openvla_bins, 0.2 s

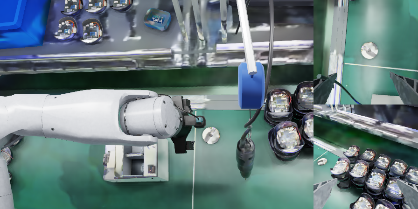R 457 113 569, -20 -52 83, 88 -47 -8, 82. L 90 62 824, 44 13 89, 6 98 -17, 75. Camera 966, -23 -31 -92

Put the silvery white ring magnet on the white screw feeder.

128 128 128 128 128 128 253 137 131 138 127 124 144 230
